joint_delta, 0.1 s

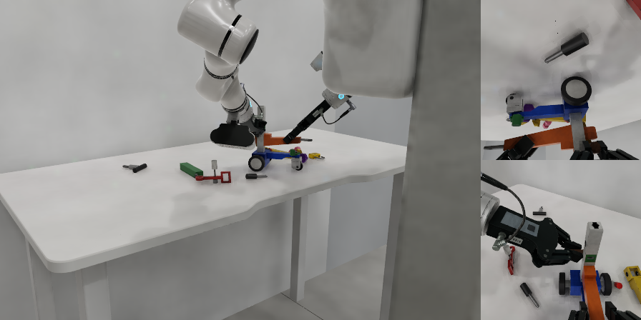R joints 3 97 -154 -113 -18 45 -307, 290 -64 88, 59 38 -71, 53 -85 0, 28. L joints -10 -105 129 81 -87 -22 249, 356 6 100, 47 -72 -51, 85 53 5, 13. Camera -465 763 318, 73 -63 -26, -65 -76 0

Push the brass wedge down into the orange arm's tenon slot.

R500500500500499500500503 L501499499499501498500515
